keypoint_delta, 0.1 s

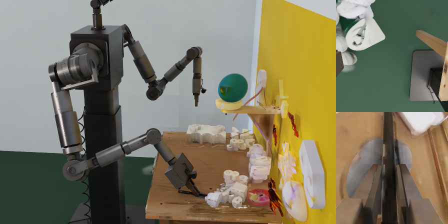R 116 879 1442, 60 78 -18, -30 0 -95, 10. L 170 755 2242, 1 100 -4, -12 -4 -99, 80. Camera 896, 0 34 94, 100 0 0

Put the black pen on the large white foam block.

R500500500497500490503500510 L500500500500500500500500500
